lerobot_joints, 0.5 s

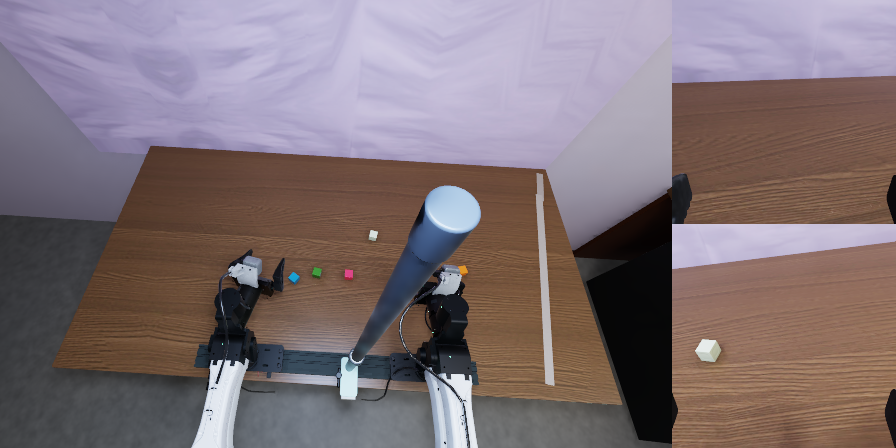R joints 0 7 6 -16 0 6, 235 -247 169, 95 1 -30, -2 -99 -11, 96. L joints -1 3 -1 -3 14 -2, 239 210 185, 96 -24 -11, -23 -97 7, 96. Camera -100 18 1009, 49 1 -87, 5 -100 2
{"right_j1.pos": -0.1, "right_j2.pos": 7.3, "right_j3.pos": 5.7, "right_j4.pos": -15.9, "right_j5.pos": -0.3, "right_j6.pos": 6.3, "right_grip.pos": 99, "left_j1.pos": -0.5, "left_j2.pos": 3.4, "left_j3.pos": -1.0, "left_j4.pos": -2.9, "left_j5.pos": 14.1, "left_j6.pos": -1.5, "left_grip.pos": 100}

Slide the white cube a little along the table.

{"right_j1.pos": 4.7, "right_j2.pos": 35.3, "right_j3.pos": 31.2, "right_j4.pos": -28.9, "right_j5.pos": -0.1, "right_j6.pos": 12.1, "right_grip.pos": 86, "left_j1.pos": 17.2, "left_j2.pos": 3.3, "left_j3.pos": 1.9, "left_j4.pos": -5.8, "left_j5.pos": 14.3, "left_j6.pos": -1.3, "left_grip.pos": 100}
